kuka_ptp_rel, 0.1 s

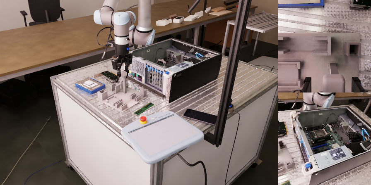R joints 35 -81 110 -120 -89 -64, 404 -343 138, 0 0 -100, -15 99 0, 59. Camera 1422 -1109 746, -65 57 -50, 66 76 0

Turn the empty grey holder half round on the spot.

PTP_REL {A1 0.04, A2 -0.05, A3 0.03, A4 -0.02, A5 0.00, A6 0.20}
GRIP(19.4)
